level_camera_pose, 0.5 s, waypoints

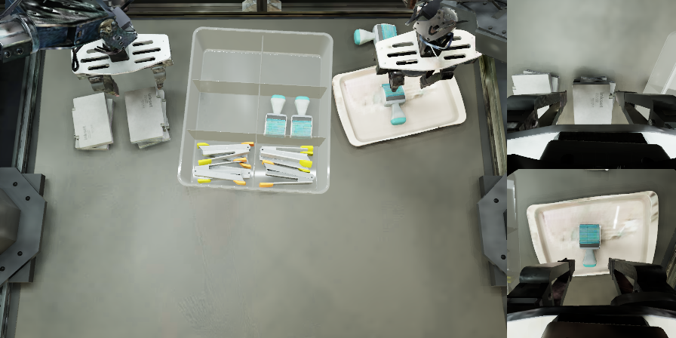R 248 757 349, 1 100 0, 99 -1 12, 41. L -215 784 360, 0 100 2, 98 -1 19, 64. Camera 850, -1 97 26, 100 1 0
R562689337501600500599499512041 L446696340500600502598499519064

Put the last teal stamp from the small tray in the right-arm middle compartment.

R562698333500600500599500512042 L446696340500600502598500519065
